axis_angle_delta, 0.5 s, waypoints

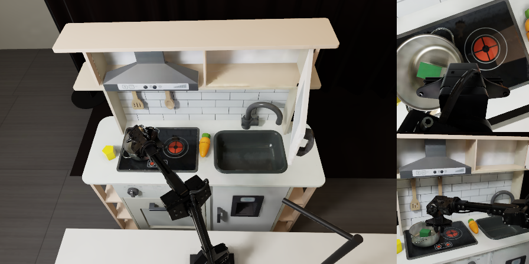R 360 174 54, 39 -16 -91, -38 -92 0, 8. Camera -199 8 831, 62 2 -79, -1 -100 -4

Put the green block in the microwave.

position: 0.1 0.2 1.5; rotation: 0.27 0.76 -0.59 0.7; gripper: 5.0
